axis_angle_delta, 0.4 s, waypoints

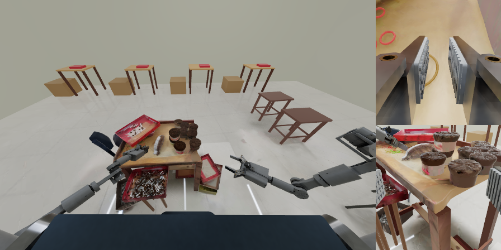R 396 -243 159, 56 81 -14, 82 -57 0, 78. L 588 343 34, 80 -17 -57, -20 -98 0, 17. Base. Camera 57 2 745, 75 0 -66, 0 -100 0

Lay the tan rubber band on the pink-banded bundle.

right rotation: 0.27 -0.95 -0.17 0.1; gripper: 8.1
left position: 0.1 0.2 -0.8; rotation: 0.10 0.88 -0.47 0.5; gripper: 1.2
base: 0.0 0.0 0.0
